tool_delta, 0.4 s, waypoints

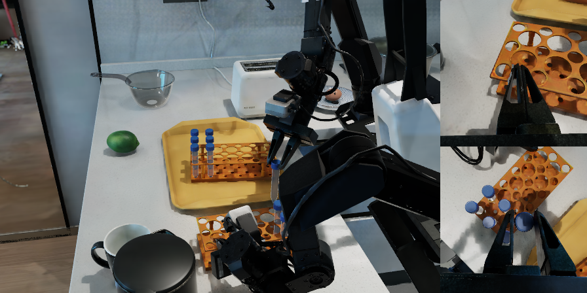R 115 477 740, -40 74 -53, -80 0 60, 20. L 1 591 628, -46 30 83, 88 4 47, 0. Camera 658, 0 51 86, 100 0 0

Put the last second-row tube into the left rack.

R494499507500500500489 L485506499499496495500
